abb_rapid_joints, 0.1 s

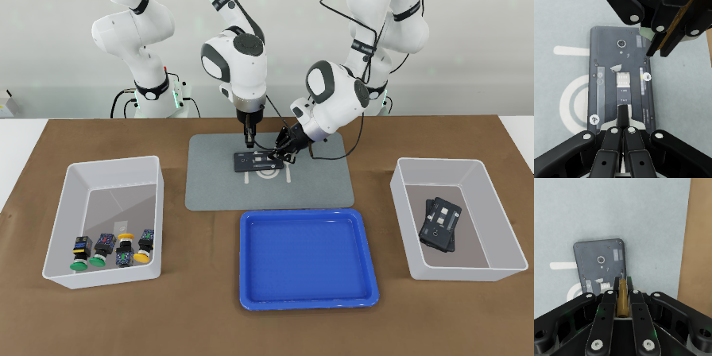R joints 25 -1 21 -136 0 135 138, 333 -47 57, -1 -1 -100, -100 1 1, 11. L joints -32 4 -12 -142 -73 148 109, 361 22 25, -6 -61 -79, -99 -4 11, 0. Camera 1037 -33 853, -58 3 -81, 3 100 2
T_ROB_R: MoveAbsJ [24.8,-0.6,21.3,-136.1,0.0,135.2,138.2], vmax, fine, tool0;
T_ROB_R: g_MoveTo 11.2;
T_ROB_L: MoveAbsJ [-31.8,3.8,-11.9,-141.9,-72.6,148.4,109.0], vmax, fine, tool0;
T_ROB_L: g_MoveTo 0.0;

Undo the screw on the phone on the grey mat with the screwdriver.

T_ROB_R: MoveAbsJ [24.8,-0.3,21.3,-135.9,-0.2,135.6,138.2], vmax, fine, tool0;
T_ROB_R: g_MoveTo 0.0;
